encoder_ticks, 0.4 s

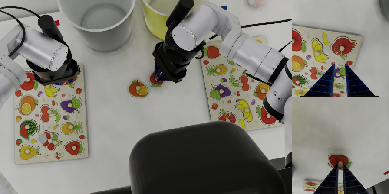R joints -59 -34 54 -69 -79 73 18, 381 -62 49, -11 28 -95, -94 -34 0, 11. L joints -70 49 -76 -71 83 69 46, 422 215 55, 1 -1 -100, 6 -100 1, 24. Camera 104 31 1112, 21 -4 -98, -20 -98 0
1377,1664,2658,1260,1147,2882,2256,11,1250,2607,1183,1238,2989,2832,2574,24

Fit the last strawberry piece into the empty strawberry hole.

1413,1563,2633,1171,1154,2900,2436,0,1278,2697,1175,1041,2954,2825,2396,25
